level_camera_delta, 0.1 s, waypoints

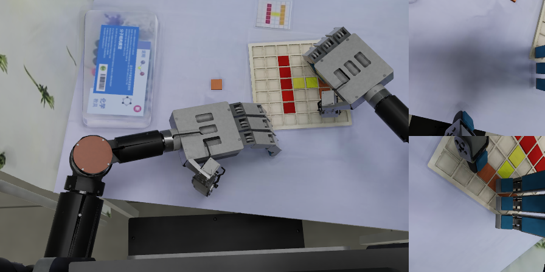R 281 887 376, 31 95 5, 2 5 -100, 29, tips -99 -65 136, -96 -106 133, -70 -123 129, -44 -138 125. L 33 874 187, -14 98 -12, 66 19 73, 142, tips -105 37 147, -155 202 129, -125 219 128, -94 233 127. Camera 907, 0 96 28, 100 0 0

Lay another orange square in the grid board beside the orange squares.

R500500500500501500505 L500499499499500501501t500501500m500500500r500500500
